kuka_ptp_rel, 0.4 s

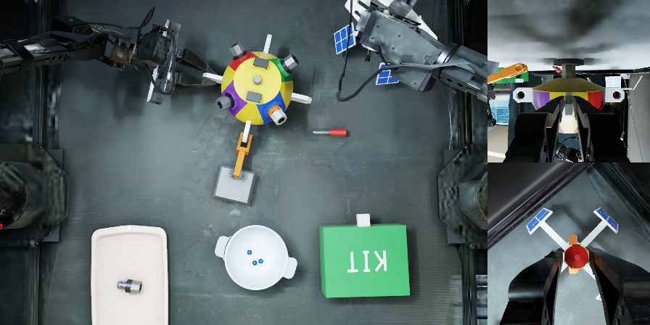R joints -39 7 17 -36 72 104, 314 -257 126, 42 -39 -82, -63 -78 5, 24. L joints 56 25 34 80 -64 -32, 226 78 63, -22 -93 -29, 97 -23 0, 8. Camera -2 2 907, 8 1 -100, 0 -100 -1

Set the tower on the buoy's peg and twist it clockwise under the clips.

R: PTP_REL {A1 4.06, A2 -10.24, A3 -5.08, A4 4.97, A5 -3.27, A6 -18.39}
R: GRIP(0.0)
L: GRIP(0.0)
